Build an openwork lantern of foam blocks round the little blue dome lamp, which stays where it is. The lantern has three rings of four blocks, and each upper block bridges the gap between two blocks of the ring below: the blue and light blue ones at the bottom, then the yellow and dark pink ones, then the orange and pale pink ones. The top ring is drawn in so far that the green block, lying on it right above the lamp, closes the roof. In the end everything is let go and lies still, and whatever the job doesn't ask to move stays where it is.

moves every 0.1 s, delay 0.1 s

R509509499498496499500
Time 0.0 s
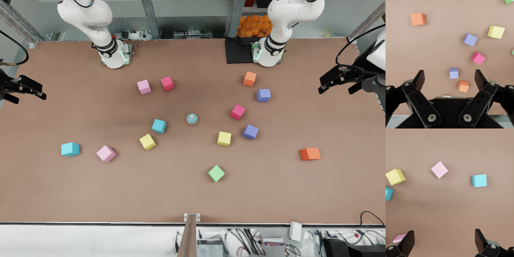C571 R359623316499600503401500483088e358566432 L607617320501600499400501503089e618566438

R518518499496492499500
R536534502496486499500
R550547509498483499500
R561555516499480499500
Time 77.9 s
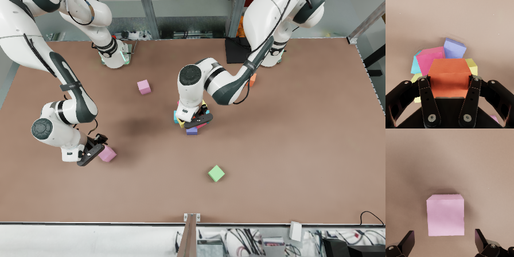C571 R370716293500600501433501426088e354590394 L494694329500600501407501465057e580596406

R503538493 L500512498
R503534496 L498509496
R502523495 L497506495
R502514494 L496505494
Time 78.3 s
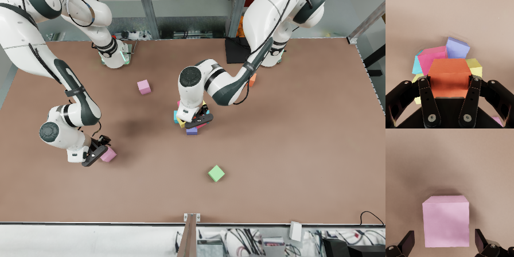C571 R370724294501600502432502426088e353593392 L495697330501600502406502465057e580596406

R502508493 L496504494
R502507492 L496504494
R502507492 L497505495
R501507493 L498505497
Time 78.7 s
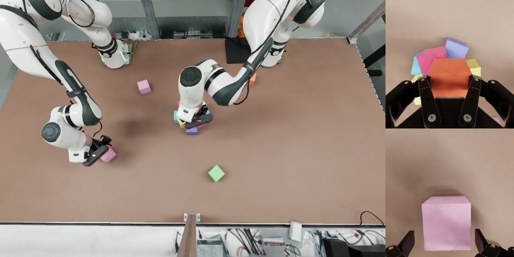C571 R371726294501600501432502426088e353594391 L495697330500600501406501465057e580596406

R500507494 L498504497
R499505495 L498503498
R499503495500500501460 L498502498500500500532
R499500495500501501460 L498501499500500500532
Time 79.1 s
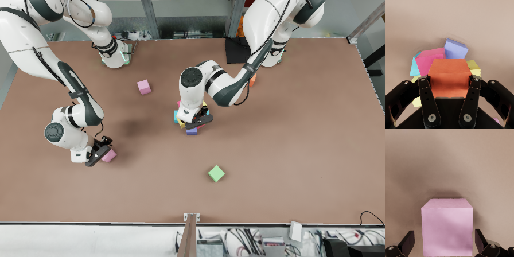C571 R371727293500600500434501425088e354594390 L494698329500600500406500465057e580596406

R500499496500501500460 L498500499500500500532
R500499498500501500460 L498499499500500500525
R500499500500501500460 L498499499500500500512
R500500502501500500460 L498499499
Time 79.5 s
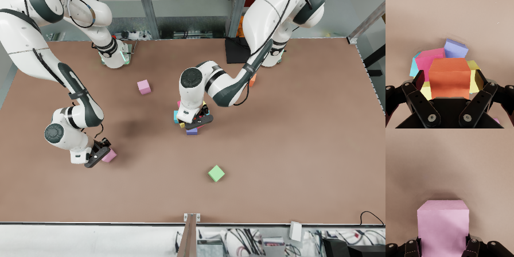C571 R371727292500600499433500426055e354595390 L494698329500600500407500465089e580596406

R500500502501500500460
R500500502501500500460
hold
hold
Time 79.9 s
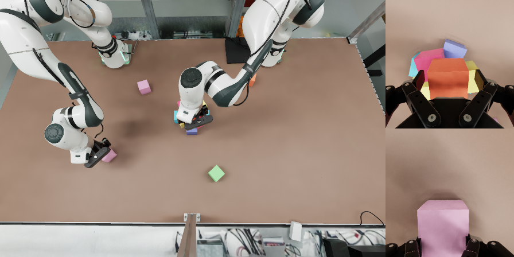C571 R371727292500600500433500426055e354595390 L494698329500600500407500464088e580596406

hold
L502499501
R502487505 L505486504
R503475510 L509473507
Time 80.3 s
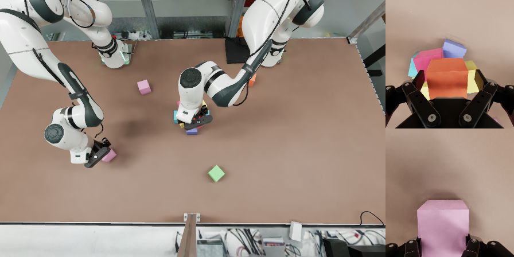C571 R371727292500600500433500426055e354595390 L494698329500600500406500465088e580596406

R516461515500496500490 L513458512
R527449521500491500490 L517446517501502500500
R547448530499486500490 L529454529503505501500
R560453539499482500490 L540467540505508502500
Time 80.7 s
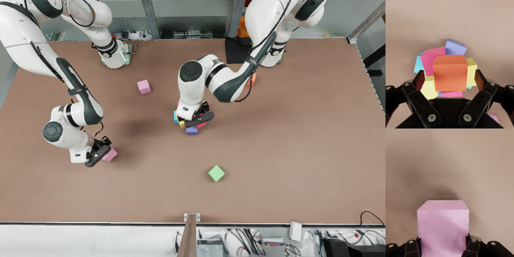C571 R376720293500600500436500423055e355592393 L495688329501600499406501466088e582593408

R568461549500479500490 L557488558507510502500
R569467555500476501490 L571502570508511503500
R567469557500474501490 L578512577508512503500
R564469556500473501490 L582516581507512504500
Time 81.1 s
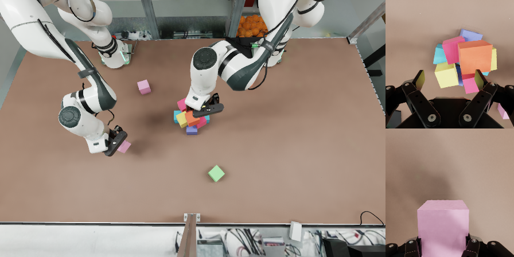C571 R400709303501600500452501412055e361584400 L508684340501600505403502477088e590582416

R562469555499472501490 L583518582507513503500
R561469553499472501490 L582519581506513503500
R560470552499472501490 L581519579506514503500
R560470551499472501490 L580520577506514503500
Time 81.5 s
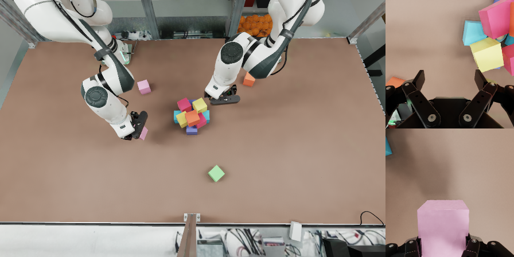C571 R420701315501600501474501403055e366580406 L527689357501599513400503491088e600571428

R561471550499472501490 L579520576505513503500
R561471549499472501490 L579520574505513502500
R561471546499473501490 L579520573504512502500
R561471543499475501490 L579520571504512502500
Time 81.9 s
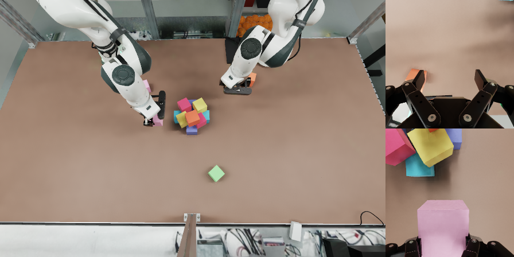C571 R443694329501600501502501400055e371577412 L548696378504598521400502508088e608566442

R556476535499477501490 L577520568503510502500
R551481530499479501490 L576520567502509502500
R542496518499483501490 L565523558501508502500
R537509509500486500490 L554526549500507502500
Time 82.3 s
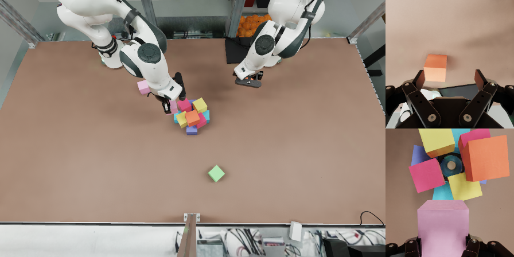C571 R464685343500600500526500403055e377576415 L571704399510595528403502525088e615563457

R531521500501490499490 L538526536499504503500
R527528494502494499490 L526526526499501503500
R519526494502496499490 L516517517499499503500
R513522496 L509510512499498503500
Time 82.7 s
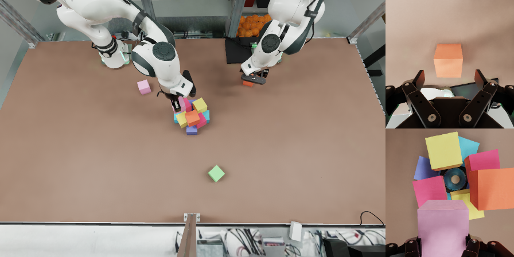C571 R471688345499600499534499406055e381579412 L581711408512595529405502532088e617563463

R508513498 L505505508499497503500
R506506499 L504504507499497503500
R505501499 L504504507499497503500
R505499499 L504504508499497503500
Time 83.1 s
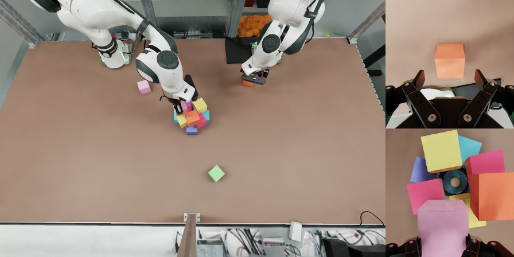C571 R473694344499600501535502406055e382583408 L582712409511595529405502532088e617563463

R505499500 L505503507499497502500
R504500500 L505501505
R503500500 L504498502
L502497500
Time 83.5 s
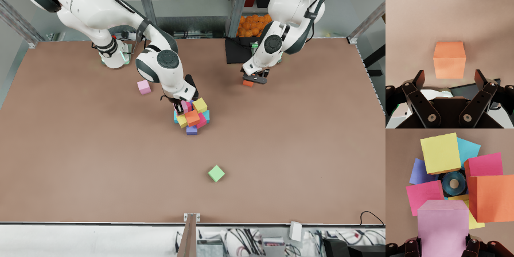C571 R474694344500600501536501407055e383583408 L583714411509595529404500529088e617563463

L501496499
L500498499
hold
R498500501
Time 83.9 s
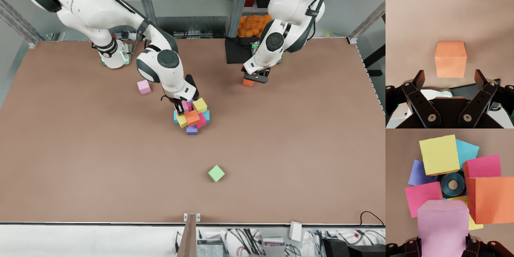C571 R475694344500600500536500407055e383583408 L584713410508596527404500529088e618564466

R498500501
R499500501
R498500501
R498500501
R499500501
R499500501
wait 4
R498503500 L499512499
R498508499 L498523499
R497511500 L498532498
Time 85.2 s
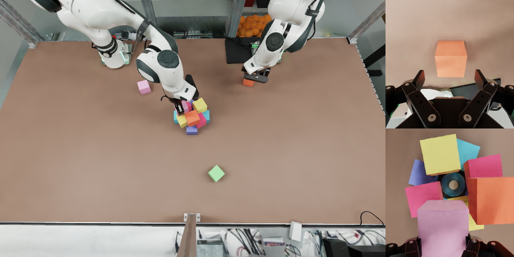C571 R475694344500600500536500407055e383583408 L584713411508596528404500529088e618564466

R498513501 L498539499
R499510501 L500536500
R501506501 L501530500
R502504500 L501520499
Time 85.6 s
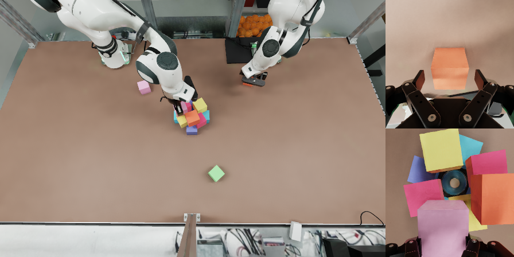C571 R473697345500600500536500407055e383583408 L583722411508596528404500529088e614564455

R503502499 L500511496
R503502499 L500504494
R503502499 L499501493
R503502499 L500501493
